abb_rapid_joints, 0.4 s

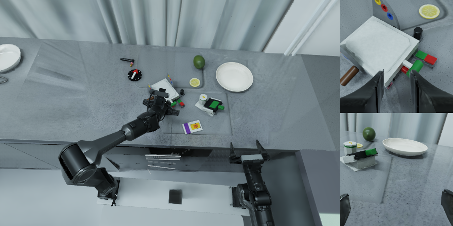R joints 8 -1 3 -7 11 0, 182 -276 72, 98 10 -15, 12 -98 14, 99. L joints -46 83 -59 49 34 -64, 340 73 113, 74 -18 -64, -26 -97 -3, 25. Camera -115 28 873, 47 2 -88, 6 -100 1
T_ROB_R: MoveAbsJ [8.5,-0.9,2.5,-7.3,11.4,-0.1], vmax, fine, tool0;
T_ROB_R: g_MoveTo 99.4;
T_ROB_L: MoveAbsJ [-46.2,82.7,-58.8,48.6,33.8,-64.0], vmax, fine, tool0;
T_ROB_L: g_MoveTo 24.8;

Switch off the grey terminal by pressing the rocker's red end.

T_ROB_L: MoveAbsJ [-48.7,90.9,-69.4,48.1,35.5,-64.1], vmax, fine, tool0;
T_ROB_L: g_MoveTo 3.2;
